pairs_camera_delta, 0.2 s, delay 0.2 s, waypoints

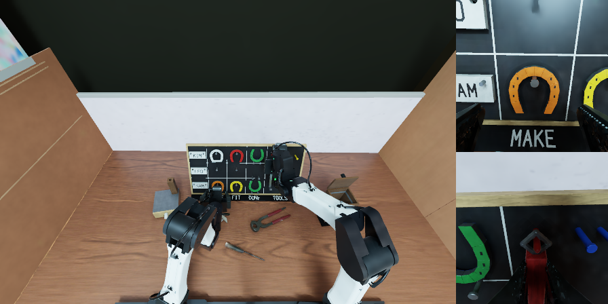R 203 28 837, 3 -39 92, 100 1 -3, 16. L -55 192 892, 1 -57 82, 100 0 -1, 81. Camera 849, -2 -70 -72

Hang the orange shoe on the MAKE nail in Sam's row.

R: position x=+0 y=-3 z=+6 rotation rx=+0.9 ry=+0.1 rz=-0.3 grip=-16 | L: position x=+0 y=+1 z=+1 rotation rx=+0.0 ry=+0.1 rz=+0.1 grip=+1
